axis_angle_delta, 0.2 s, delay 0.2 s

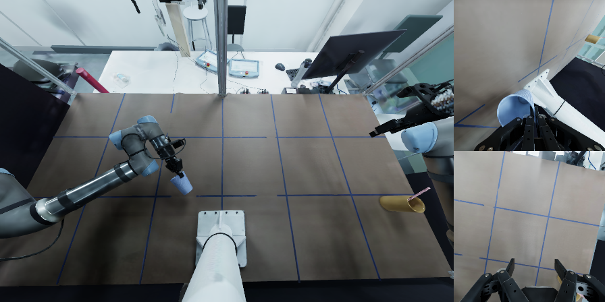R 438 -690 346, -2 -4 -100, 16 -99 3, 88. L 308 205 151, -75 -45 -48, 1 -74 68, 5. Camera 191 -23 818, 35 -2 -94, -2 -100 1

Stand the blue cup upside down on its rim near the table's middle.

right position: 0.0 0.0 0.0
left position: 5.5 -3.4 6.2; rotation: -0.95 0.16 0.28 36.8; gripper: 0.0
